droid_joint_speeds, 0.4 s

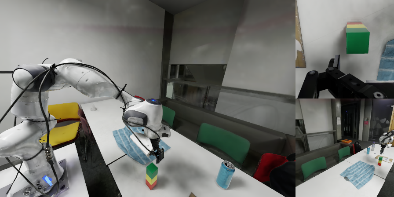R joints -36 18 -7 -109 5 128 -45, 467 -417 222, 3 1 -100, 0 100 1, 88. Camera 158 -706 708, 64 70 -31, 74 -67 3

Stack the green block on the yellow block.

[0.00, 0.00, 0.00, -0.02, 0.01, 0.03, -0.01, 0.00]
